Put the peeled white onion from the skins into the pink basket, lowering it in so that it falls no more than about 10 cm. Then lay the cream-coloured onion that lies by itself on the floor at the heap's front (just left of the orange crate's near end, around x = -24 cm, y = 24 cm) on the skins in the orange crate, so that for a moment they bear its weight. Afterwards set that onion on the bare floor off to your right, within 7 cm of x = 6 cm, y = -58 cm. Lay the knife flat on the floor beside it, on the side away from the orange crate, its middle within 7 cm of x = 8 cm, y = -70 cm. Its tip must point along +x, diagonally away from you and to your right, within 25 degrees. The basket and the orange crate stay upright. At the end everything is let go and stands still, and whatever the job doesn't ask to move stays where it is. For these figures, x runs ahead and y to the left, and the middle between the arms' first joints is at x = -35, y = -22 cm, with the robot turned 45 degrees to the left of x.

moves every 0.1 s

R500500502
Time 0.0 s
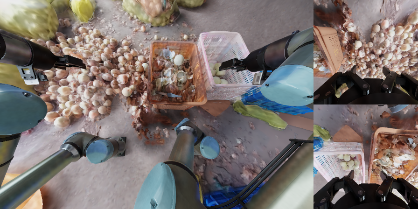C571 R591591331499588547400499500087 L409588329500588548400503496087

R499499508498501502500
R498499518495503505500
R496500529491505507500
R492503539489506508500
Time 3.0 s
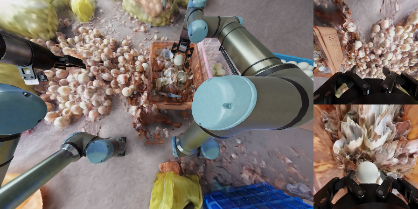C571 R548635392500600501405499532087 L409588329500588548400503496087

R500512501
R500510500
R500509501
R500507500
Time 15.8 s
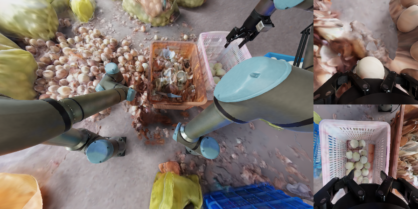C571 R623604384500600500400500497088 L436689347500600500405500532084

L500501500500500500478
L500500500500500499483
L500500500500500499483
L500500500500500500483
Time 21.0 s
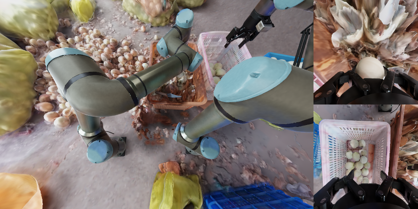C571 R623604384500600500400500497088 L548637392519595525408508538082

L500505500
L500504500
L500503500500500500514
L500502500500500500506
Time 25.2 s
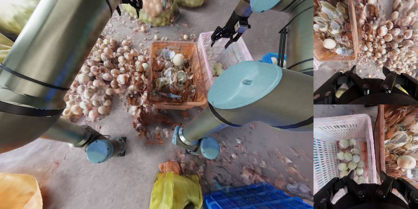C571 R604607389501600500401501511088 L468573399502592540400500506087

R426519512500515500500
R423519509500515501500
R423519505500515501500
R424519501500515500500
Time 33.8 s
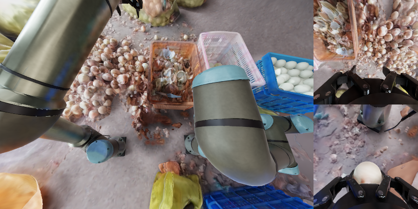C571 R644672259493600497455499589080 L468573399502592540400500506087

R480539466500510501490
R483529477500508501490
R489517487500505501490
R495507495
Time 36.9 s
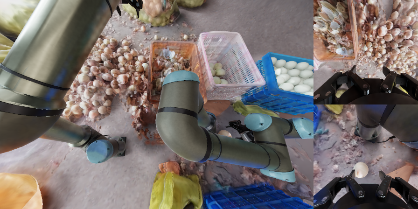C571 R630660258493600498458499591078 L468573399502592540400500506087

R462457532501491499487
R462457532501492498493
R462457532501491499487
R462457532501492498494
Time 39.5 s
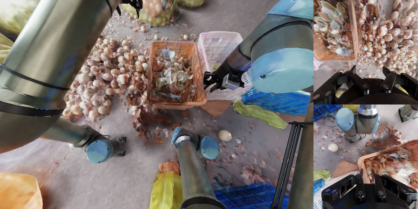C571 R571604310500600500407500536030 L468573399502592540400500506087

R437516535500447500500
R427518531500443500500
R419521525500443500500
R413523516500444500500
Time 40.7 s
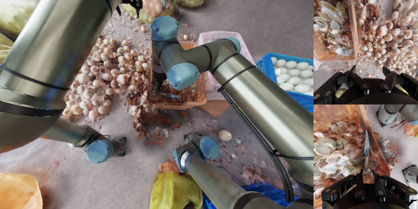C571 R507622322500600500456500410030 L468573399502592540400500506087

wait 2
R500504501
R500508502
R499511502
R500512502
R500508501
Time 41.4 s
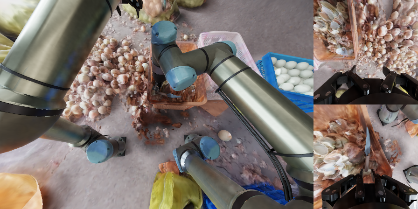C571 R507625322500600500456500410030 L468573399502592540400500506087

R500508500
R500509500
R500512500
R500510500
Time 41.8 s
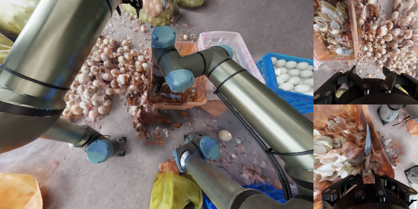C571 R507628323500600500456500410030 L468573399502592540400500506087

R500510499
R500510499
R500510499
R500509500
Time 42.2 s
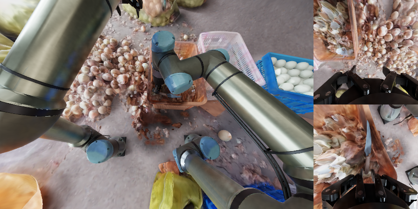C571 R507631323500600500456500410030 L468573399502592540400500506087

R500509500
R500508500
R500507499
R500507499
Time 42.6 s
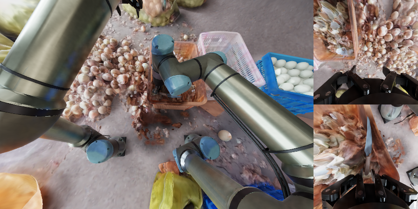C571 R507634323500600500456500410030 L468573399502592540400500506087

R500507499
R500506500
R500505500
R500505500
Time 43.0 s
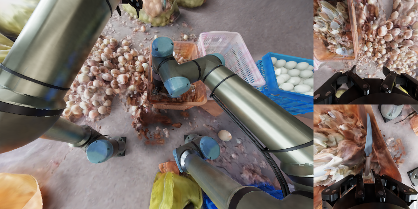C571 R507636323500600500456500410030 L468573399502592540400500506087

R500503499
R501503499
R501503499
R500504499
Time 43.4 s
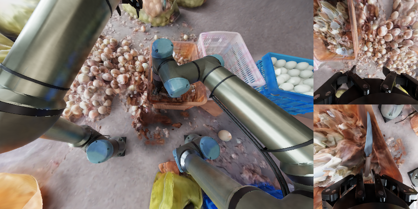C571 R507637322500600500456500410030 L468573399502592540400500506087

R500502500
R500502500
R500503500
R500504500
R500503499
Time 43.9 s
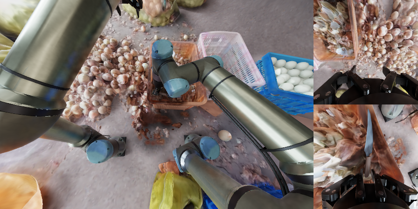C571 R507638323500600500456500410030 L468573399502592540400500506087

R500502499
R500503499
R500503500
R500504500
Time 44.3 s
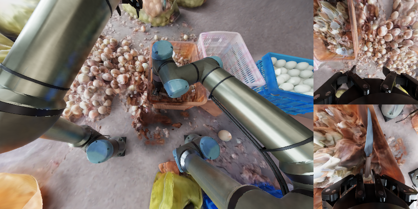C571 R507638323500600500456500410030 L468573399502592540400500506087

R500503499
R501503499
R501502499
hold
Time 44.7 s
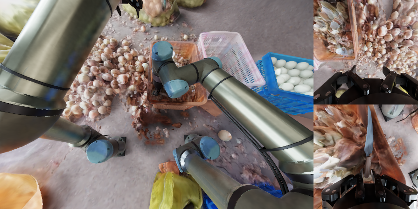C571 R507639323500600500456500410030 L468573399502592540400500506087

hold
hold
R500501500500501500472
R500501500500501500472
R500500500500501500474
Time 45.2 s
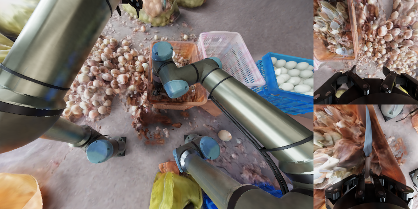C571 R507639322500600500455500411018 L468573399502592540400500506087

R500500500500500500484
R500500500500500500484
R500500500500500500485
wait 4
R500492500
R500484500
R500464500
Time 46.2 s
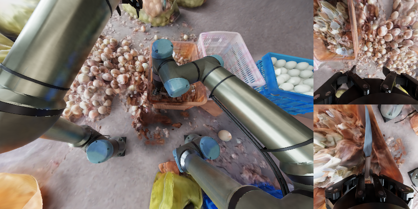C571 R507636322500600500455500411018 L468573399502592540400500506087

R500450500
R510442498500496500490
R520444495500493500490
R537453491500487500490
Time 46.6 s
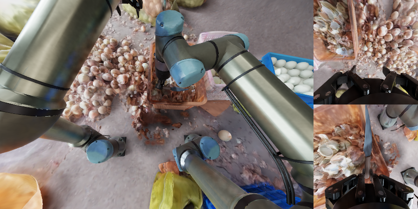C571 R510619322500600499459500409018 L468573399502592540400500506087

R545459488500484500490
R551465486500482500490
R550465486501482500490
R551465487501482500490
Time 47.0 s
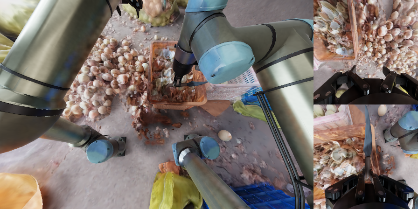C571 R530604316500600500481500402018 L468573399502592540400500506087

R552465487500482500490
R552465487500483500490
R551466486500483500490
R551466486501482500490
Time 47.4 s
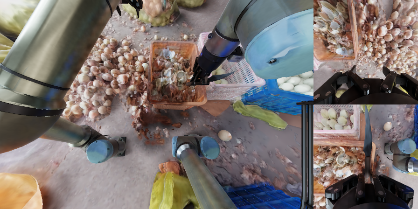C571 R546593312500600500500500400018 L468573399502592540400500506087

R551466487500482500490
R551466487500482500490
R551465486500482500490
R551465486501482500490
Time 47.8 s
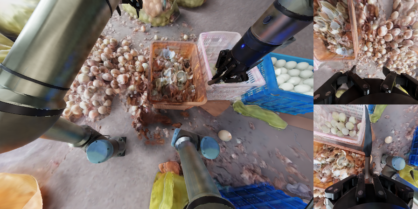C571 R567579306500600500526500403018 L468573399502592540400500506087

R551466486500482500490
R551466487500482500490
R551466486500482500490
R547469488500484500490
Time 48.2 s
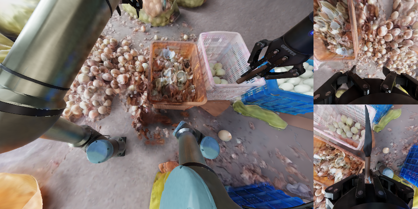C571 R584568302501600500545500410018 L468573399502592540400500506087

R543472489500485500490
R525484494500491500490
R511493497500496500490
hold
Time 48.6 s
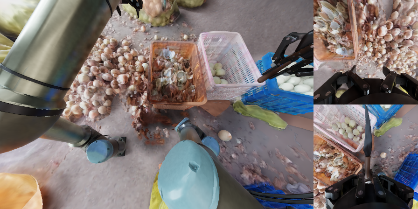C571 R594561299500600500556500417018 L468573399502592540400500506087

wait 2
R504502501
R518510504499499500490
R539523508497499499490
R561537509495498499490
R579550506494498499490
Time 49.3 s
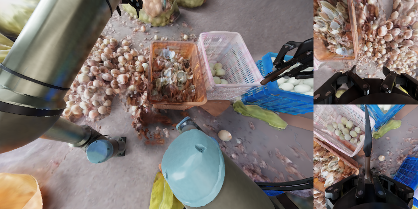C571 R609570301501600496557496418018 L468573399502592540400500506087

R592563497493498500490
R600576483491498501490
R602587466490497503490
R599596449490496505490
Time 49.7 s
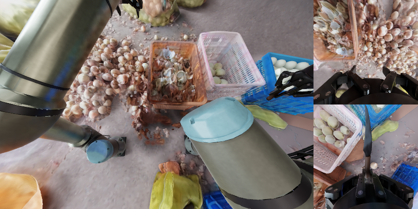C571 R645598294500599485560488421018 L468573399502592540400500506087

R588602432491496506490
R573607417491497508490
R552607407491497509490
R532605402492497511490
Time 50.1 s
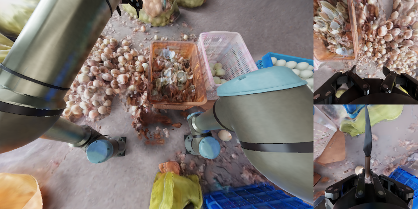C571 R670637264491596474565486425018 L468573399502592540400500506087

R511598402494496512490
R493591406496497512490
R478580417497497512490
R468569429498498511490
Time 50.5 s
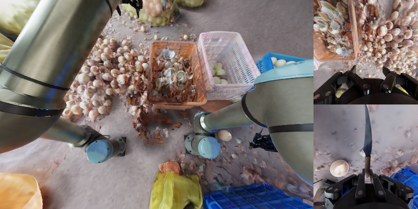C571 R667669231478592468569492428018 L468573399502592540400500506087

R464556443499498511490
R465544455500499509490
R472531469500499507490
R482518482500500504490
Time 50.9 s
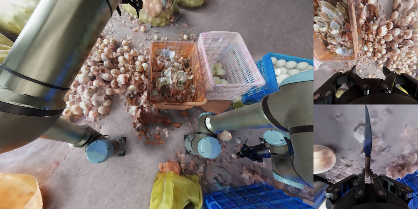C571 R655684216469589468571499429018 L468573399502592540400500506087

R491508493
R497502498
hold
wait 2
R500505499
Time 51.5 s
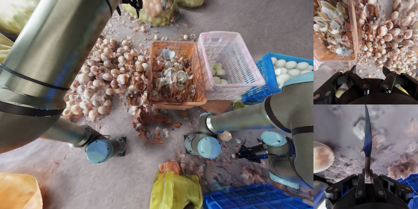C571 R654685215468589468571500429018 L468573399502592540400500506087

R500510498
R500513499
R500511499
R500508500
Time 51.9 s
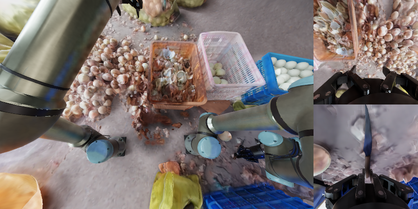C571 R654689215468589468571500429018 L468573399502592540400500506087

R500507500
R499504500
R499503500
R500501500500499500528
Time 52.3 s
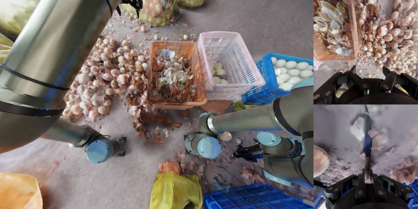C571 R654690215468589468571500429018 L468573399502592540400500506087

R500501500500499500528
R500501500500499500528
R500501500500500500517
R500500500500500500505
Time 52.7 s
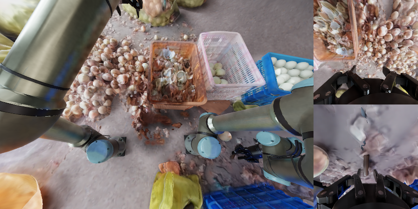C571 R654690215468589468571500430046 L468573399502592540400500506087

hold
R501494501
R503489502
R503474502
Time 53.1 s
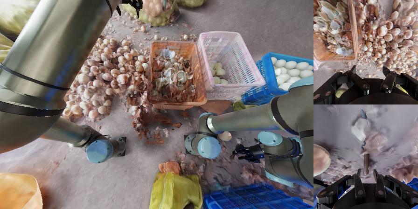C571 R654688215468589468571500430046 L468573399502592540400500506087

R502463502
R500452500
R500449499
R499452498
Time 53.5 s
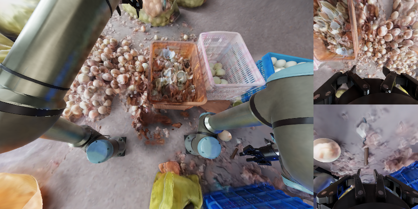C571 R654672215468589468571500430046 L468573399502592540400500506087

R499456498
R499475499
R500489499
hold
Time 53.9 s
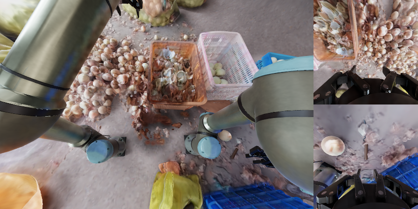C571 R654663215468589468571500430046 L468573399502592540400500506087

hold
hold
hold
hold
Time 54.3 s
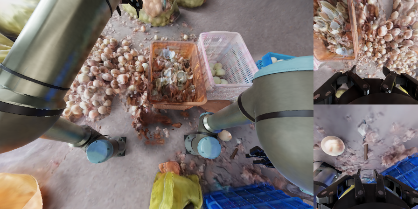C571 R654663215468589468571500430046 L468573399502592540400500506087

hold
hold
hold
hold
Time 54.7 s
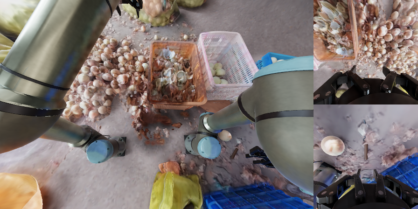C571 R654663215468589468571500430046 L468573399502592540400500506087

hold
hold
hold
hold
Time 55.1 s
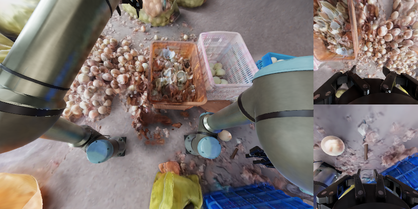C571 R654663215468589468571500430046 L468573399502592540400500506087

done
